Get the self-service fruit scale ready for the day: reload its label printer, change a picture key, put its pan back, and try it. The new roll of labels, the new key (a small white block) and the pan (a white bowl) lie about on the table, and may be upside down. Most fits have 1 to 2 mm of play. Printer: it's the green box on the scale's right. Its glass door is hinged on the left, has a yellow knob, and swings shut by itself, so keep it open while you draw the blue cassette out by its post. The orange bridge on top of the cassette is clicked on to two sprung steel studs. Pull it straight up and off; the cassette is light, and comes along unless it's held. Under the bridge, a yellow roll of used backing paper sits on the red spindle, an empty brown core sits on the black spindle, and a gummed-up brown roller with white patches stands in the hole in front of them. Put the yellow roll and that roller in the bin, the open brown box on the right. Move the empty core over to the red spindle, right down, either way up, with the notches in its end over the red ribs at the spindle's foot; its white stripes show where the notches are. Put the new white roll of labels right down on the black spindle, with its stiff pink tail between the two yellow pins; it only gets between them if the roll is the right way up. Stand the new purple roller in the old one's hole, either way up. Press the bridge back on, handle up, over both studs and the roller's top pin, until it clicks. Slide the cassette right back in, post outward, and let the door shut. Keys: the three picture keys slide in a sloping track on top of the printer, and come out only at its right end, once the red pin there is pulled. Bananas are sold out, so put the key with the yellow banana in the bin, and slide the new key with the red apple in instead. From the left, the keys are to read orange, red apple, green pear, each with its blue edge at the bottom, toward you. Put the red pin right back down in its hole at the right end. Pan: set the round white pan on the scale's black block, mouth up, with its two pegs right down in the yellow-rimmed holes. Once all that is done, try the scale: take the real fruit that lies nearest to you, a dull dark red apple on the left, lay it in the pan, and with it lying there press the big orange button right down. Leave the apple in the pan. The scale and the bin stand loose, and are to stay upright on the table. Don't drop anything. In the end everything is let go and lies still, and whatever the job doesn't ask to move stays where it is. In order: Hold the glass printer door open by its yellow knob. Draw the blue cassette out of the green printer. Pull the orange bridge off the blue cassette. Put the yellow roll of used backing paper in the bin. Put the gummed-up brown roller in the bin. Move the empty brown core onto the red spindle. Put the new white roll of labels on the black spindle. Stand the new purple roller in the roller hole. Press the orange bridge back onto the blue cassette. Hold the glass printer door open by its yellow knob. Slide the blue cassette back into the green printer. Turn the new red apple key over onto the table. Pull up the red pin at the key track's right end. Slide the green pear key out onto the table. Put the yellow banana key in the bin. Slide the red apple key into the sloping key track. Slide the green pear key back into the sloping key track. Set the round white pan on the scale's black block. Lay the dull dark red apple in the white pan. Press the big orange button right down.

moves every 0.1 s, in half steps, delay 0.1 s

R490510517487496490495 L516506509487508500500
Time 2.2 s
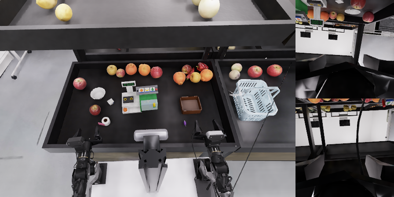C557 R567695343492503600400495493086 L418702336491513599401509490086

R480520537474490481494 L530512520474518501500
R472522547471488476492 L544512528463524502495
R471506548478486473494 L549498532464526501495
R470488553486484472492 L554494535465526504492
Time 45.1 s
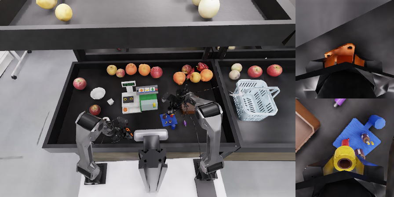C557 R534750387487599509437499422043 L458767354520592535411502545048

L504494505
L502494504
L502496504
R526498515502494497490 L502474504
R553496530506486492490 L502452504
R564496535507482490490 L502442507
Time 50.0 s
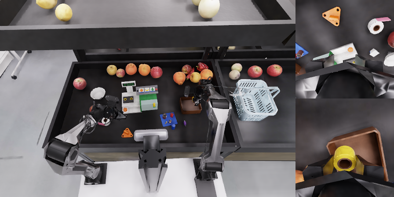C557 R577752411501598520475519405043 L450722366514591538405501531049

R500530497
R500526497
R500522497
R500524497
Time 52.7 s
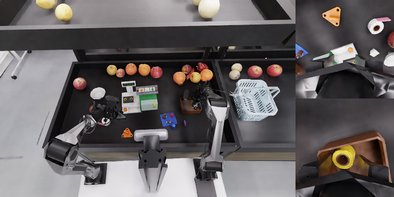C557 R577760411501598519476519405055 L450722366514591538405501531049

R476410482497494500500
R455446466494486498493
R438478453491480498493
R442500454491482498495
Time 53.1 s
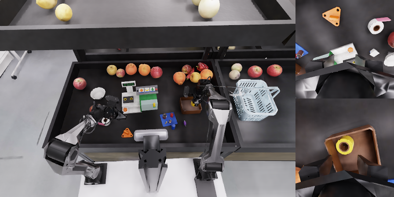C557 R572749407500598518480517404049 L450722366514591538405501531049

R443508450490480497495
R438508449490478497495
R446506455492480497500
R442506454492478497495
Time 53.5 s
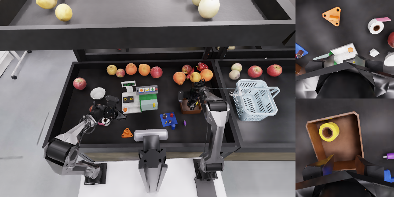C557 R564750400499599512489512401044 L450722366514591538405501531049

R439508452492478497495
R446508455492480497500
R443510452492480497495
R440512447491478496500
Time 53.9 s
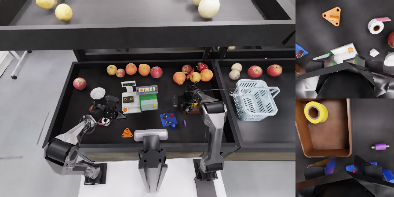C557 R553751392498600509502509400038 L450722366514591538405501531049

R449512452491480496500
R446512449490480497495
R444512448490480497495
R452512451490482497500
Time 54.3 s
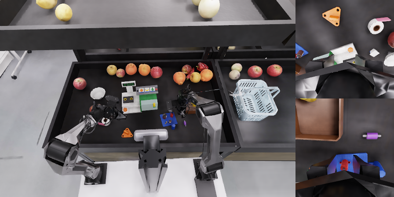C557 R545752386499600505511506401032 L450722366514591538405501531049

R455512454490482497500
R461510458490486497500
R468510463492488497500
R474510465492490497500
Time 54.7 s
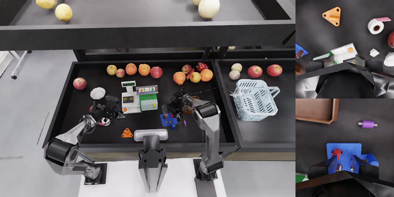C557 R537753380499600503521503402031 L450722366514591538405501531049

R480510467492492497500
R483508472492494497500
R485508476492496497500
R488508476491496498500
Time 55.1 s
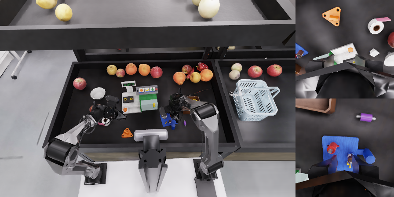C557 R534754377500600502525502403031 L450722366514591538405501531049

R488508476491496498500
R489508474492496497500
R492508477492496497500
R497508478492498497500
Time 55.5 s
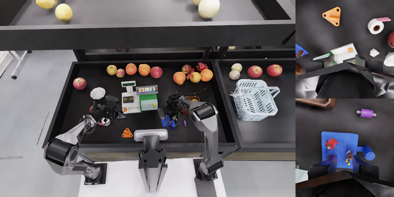C557 R531754376499600502528502404031 L450722366514591538405501531049

R502508481492500497500
R503508482492500497500
R502506484492500497500
R502506484492500497500
R504506485492500497500
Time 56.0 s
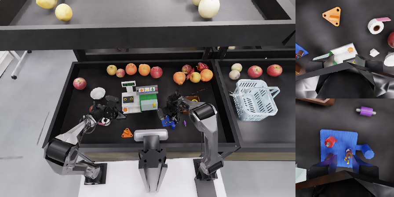C557 R531754375500600501529501404031 L450722366514591538405501531049

R504506488494502498500
R502506491
R502506494
R501504496
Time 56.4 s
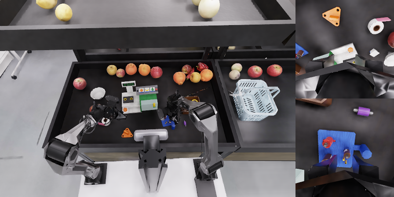C557 R531754374500600500528500404031 L450722366514591538405501531049

R501504496
R501504498
hold
hold
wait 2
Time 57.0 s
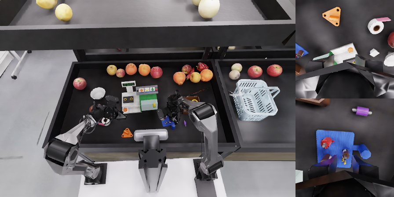C557 R531754374501600499528499404031 L450722366514591538405501531049

hold
R500514500
R498526499
R499532502
R496522505
R495518506
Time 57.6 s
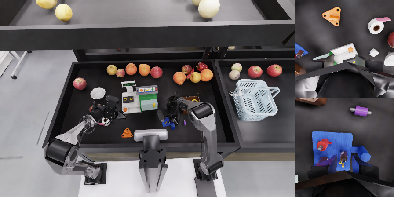C557 R532759373501600497528497404031 L450722366514591538405501531049

R496516505
R496518505
R496518505
R496518505
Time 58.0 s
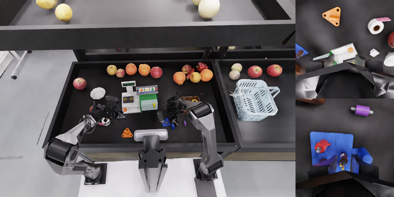C557 R532761373501600497528497404031 L450722366514591538405501531049

R496516505
R498510506
R497506508
R497502508
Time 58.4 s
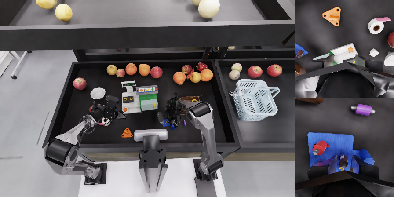C557 R532763373501600497528497404031 L450722366514591538405501531049

R495500506
R497500508
R497500508
R498500506
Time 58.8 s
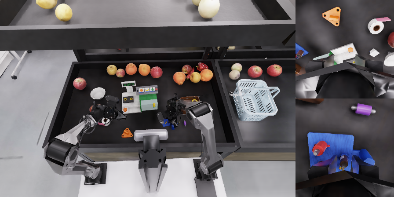C557 R532764373501600498528498404031 L450722366514591538405501531049

hold
hold
hold
hold
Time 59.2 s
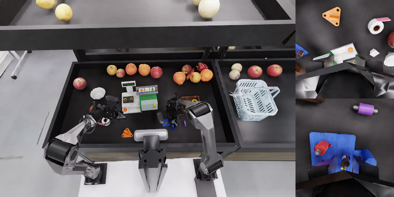C557 R531764374501600499528499404031 L450722366514591538405501531049

R500500500498498499468
R500498500498498499468
R500498500500500500483
R500498500500500500484
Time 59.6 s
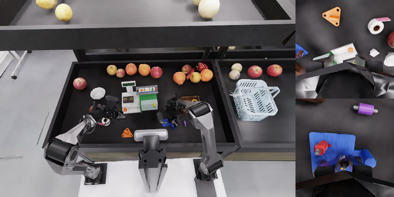C557 R531764374501600499528499404016 L450722366514591538405501531049

R500500500498500499484
R500498500500500500484
R500480500
R500462500
R500446500
R499434502
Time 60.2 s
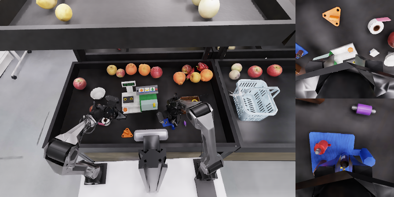C557 R532761373501600497528497404016 L450722366514591538405501531049

R498430503
R499430504
R500450503
R499470502
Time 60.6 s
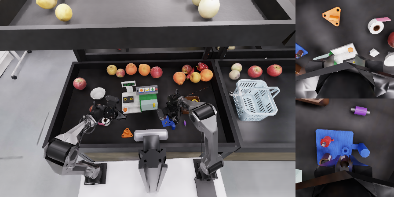C557 R531752374501600498528498404016 L450722366514591538405501531049

R499484502
R499488502
R499488502
R500488503
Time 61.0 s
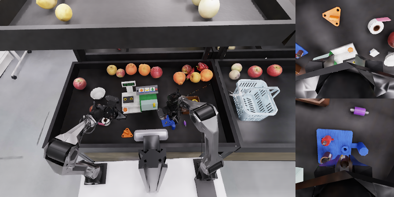C557 R531751373501600498528497404016 L450722366514591538405501531049

R500490503
R499494502
hold
hold
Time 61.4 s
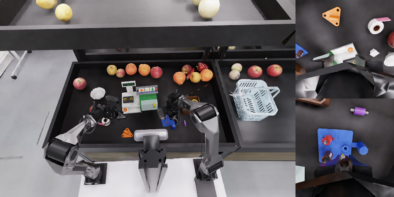C557 R531750374501600498528498404016 L450722366514591538405501531049

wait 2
R518498526503508500490
R536496549506518502490
R544496558509522502490
R553502562509524502490
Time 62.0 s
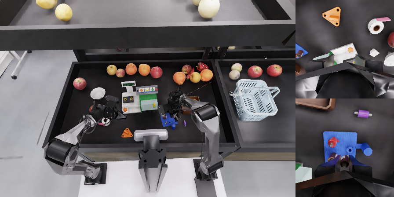C557 R534748380499600502521502402016 L450722366514591538405501531049

R555506564509526502490
R550506563509524502490
R551506568510524500490
R553504572512524501490
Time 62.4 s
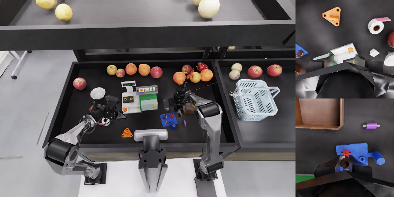C557 R542747389498600506507506400016 L450722366514591538405501531049

R550504567512522501490
R551504568512524501490
R550502570512524501490
R550500567512524501490
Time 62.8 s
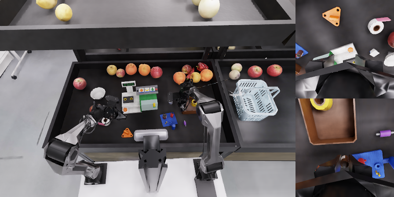C557 R549747399498599511493511401016 L450722366514591538405501531049

R537500548509516502490
R531500538507512500490
R526500535507512500490
R526500535507512500490
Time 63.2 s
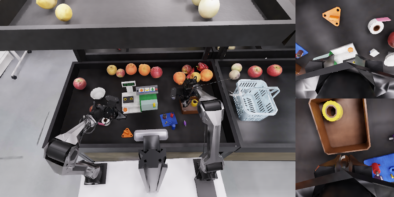C557 R554747405499599514485514402016 L450722366514591538405501531049

R525498534507510500490
R523498530507508500490
R520498527507508498490
R518498526507508498490
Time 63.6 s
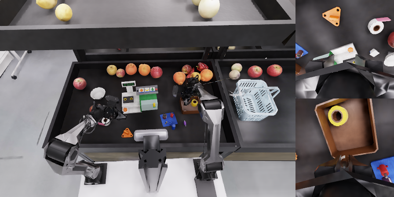C557 R557747409499599516480515403016 L450722366514591538405501531049

R516496525506506499490
R518496526507506500490
R516496522507504500490
R512496517507504500490
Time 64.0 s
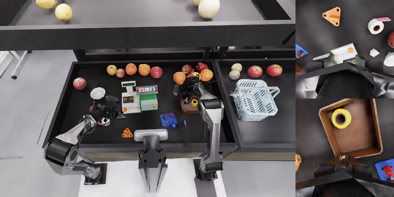C557 R559747411500599516476516404016 L450722366514591538405501531049

R508496513506502499490
R506496512
R506496512
R506496512
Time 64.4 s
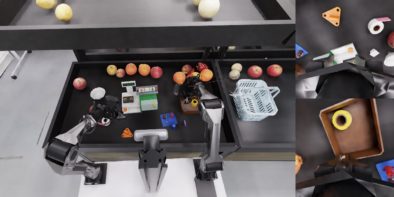C557 R559747412500599517476516404016 L450722366514591538405501531049

R506496512
R504498511
R501498508
R501500506
R499500504
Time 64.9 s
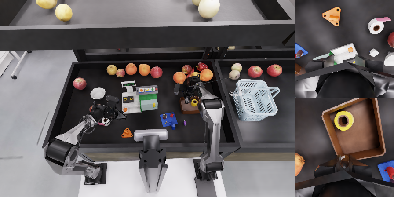C557 R560747413500598518476517405016 L450722366514591538405501531049

hold
hold
hold
R500520500
R500540500
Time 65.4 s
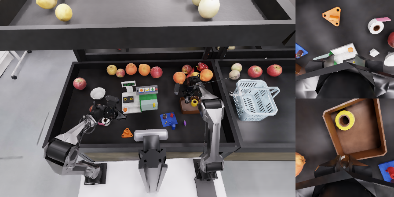C557 R560747413500598519476518405016 L450722366514591538405501531049

R501538498
R502542494
R502540494
R501538496
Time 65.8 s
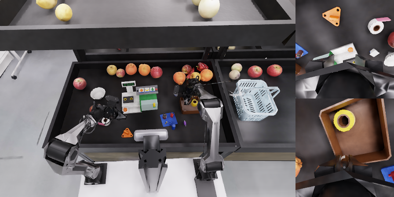C557 R560754413500598519476519405016 L450722366514591538405501531049

R501528496
R501524496
R502522494
R500524493
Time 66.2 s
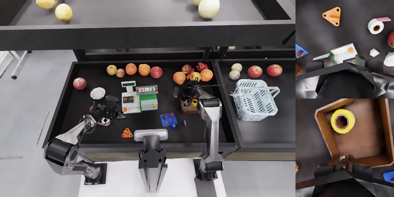C557 R560758414500598519476519405016 L450722366514591538405501531049

R500524493
R502522494
R502522494
R502518494
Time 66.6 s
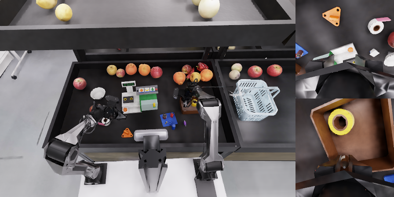C557 R560761413500598519476519405015 L450722366514591538405501531049

R500512493
R500508493
R500504493
R500504493
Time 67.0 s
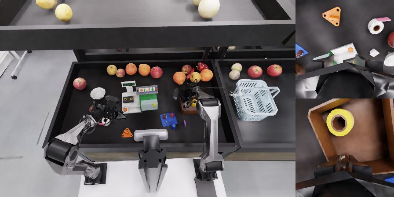C557 R560762413500598519476519405015 L450722366514591538405501531049

R500504493
R501502496
hold
hold
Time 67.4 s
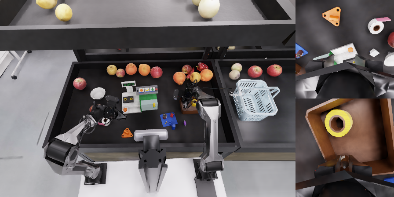C557 R560763413500598519476518405015 L450722366514591538405501531049

hold
R501500498500500500514
R501500498500500500513
R500500500500500500511
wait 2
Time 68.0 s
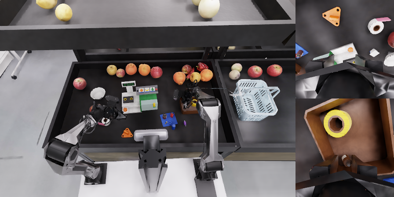C557 R560763412500598518476518405028 L450722366514591538405501531049

hold
R499466502
R500434500
R490416493499496502500
R481406486498492503500
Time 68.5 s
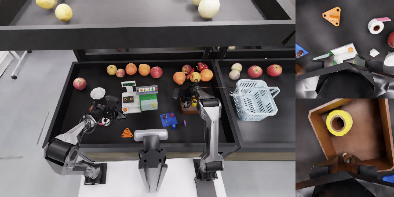C557 R560757412500598519476518405028 L450722366514591538405501531049

R457442470492482504500
R436476455489474504500
R434498455488474506500
R431508446487472508507
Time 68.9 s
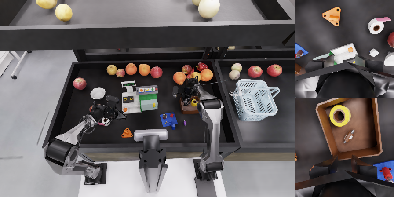C557 R554750408497599516485515402028 L450722366514591538405501531049

R427510440487470508507
R435506446488472506500
R431506446488472506505
R428508443487470508500
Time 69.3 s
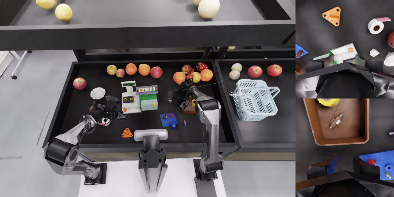C557 R544752401493599510499510401036 L450722366514591538405501531049

R442506451488476506500
R440508447487474508500
R438508443485474506500
R437510440484474508500
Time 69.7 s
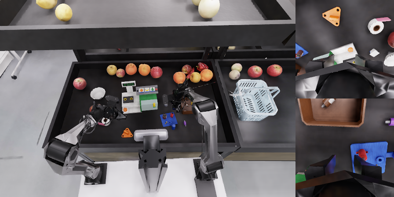C557 R536753395489599506512507401038 L450722366514591538405501531049

R442508444485476506500
R451508448485480506500
R459508454486482505500
R467508458488486503500
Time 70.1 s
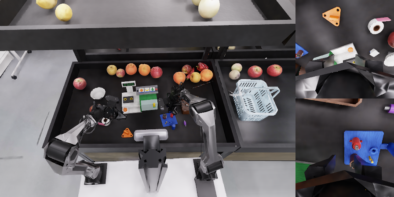C557 R528754390486599501523504403038 L450722366514591538405501531049

R473508460488488503500
R476508462486490502500
R479506464486490502500
R479508464486490502500
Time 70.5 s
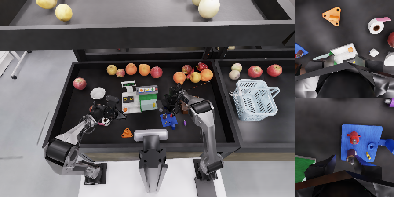C557 R525754388485599499527503404038 L450722366514591538405501531049

R478508466488490503500
R480508470488492503500
R484508471489494502500
R488508473489496502500
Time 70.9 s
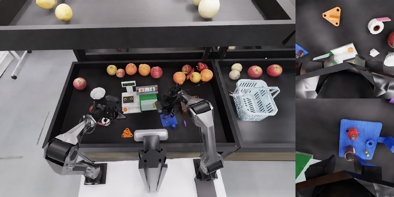C557 R523754387485599498530503405038 L450722366514591538405501531049

R491508476489496502500
R494508475489496502500
R492508477489496502500
R492508477489496502500
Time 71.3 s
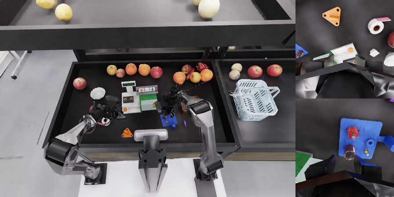C557 R523754386484599497531502405038 L450722366514591538405501531049

R496508479490498500500
R496506485493498500500
R499504492
R500502497
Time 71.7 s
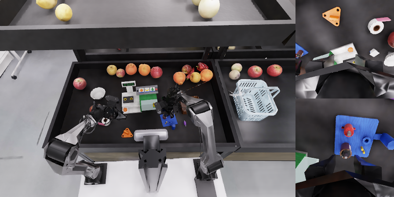C557 R522755384484598493532498405038 L450722366514591538405501531049

hold
hold
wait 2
R499516502
R500530500
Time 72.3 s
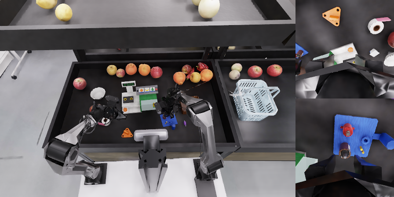C557 R522755383484598492532498405038 L450722366514591538405501531049

R499536502
R499526502
R499522502
R500522500
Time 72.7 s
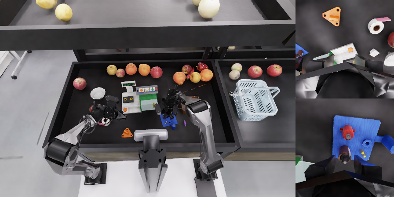C557 R522759383484598492532497405038 L450722366514591538405501531049

R502522501
R502524501
R500522500
R500522500
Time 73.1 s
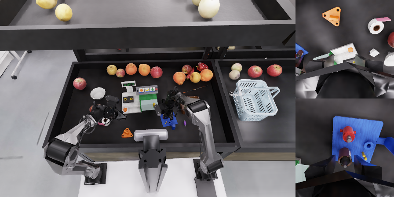C557 R522763383484598492532497405038 L450722366514591538405501531049

R502518501
R502512501
R502508501
R500504500
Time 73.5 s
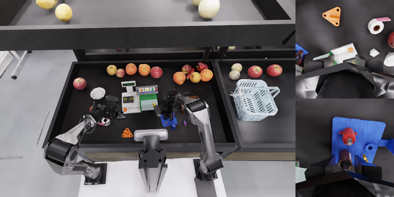C557 R522764383484598492532497405038 L450722366514591538405501531049

hold
hold
R502504501
hold
hold
